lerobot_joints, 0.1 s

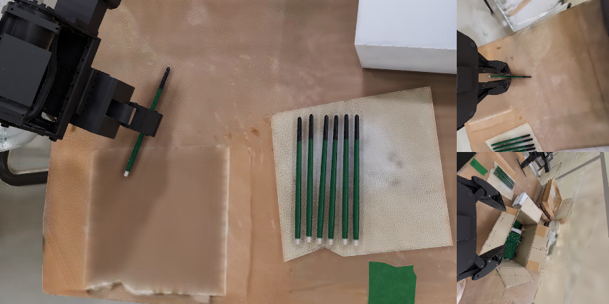R joints 4 -8 -47 -129 33 48 93, 372 -446 242, 74 30 -60, 38 -93 -1, 92. L joints -76 26 -107 -72 133 49 44, 412 113 13, 0 -1 -100, -36 -93 1, 10. Camera 297 -207 698, 11 30 -95, 3 -95 -30
{"right_j1.pos": 4.0, "right_j2.pos": -7.7, "right_j3.pos": -46.7, "right_j4.pos": -129.5, "right_j5.pos": 32.6, "right_j6.pos": 48.0, "right_j7.pos": 93.5, "right_grip.pos": 100, "left_j1.pos": -76.0, "left_j2.pos": 25.8, "left_j3.pos": -106.6, "left_j4.pos": -71.8, "left_j5.pos": 133.1, "left_j6.pos": 48.8, "left_j7.pos": 44.3, "left_grip.pos": 10}

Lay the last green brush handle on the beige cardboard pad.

{"right_j1.pos": 4.0, "right_j2.pos": -7.7, "right_j3.pos": -46.7, "right_j4.pos": -129.5, "right_j5.pos": 32.6, "right_j6.pos": 48.0, "right_j7.pos": 93.5, "right_grip.pos": 100, "left_j1.pos": -76.1, "left_j2.pos": 25.8, "left_j3.pos": -106.7, "left_j4.pos": -71.7, "left_j5.pos": 133.2, "left_j6.pos": 49.0, "left_j7.pos": 44.6, "left_grip.pos": 0}
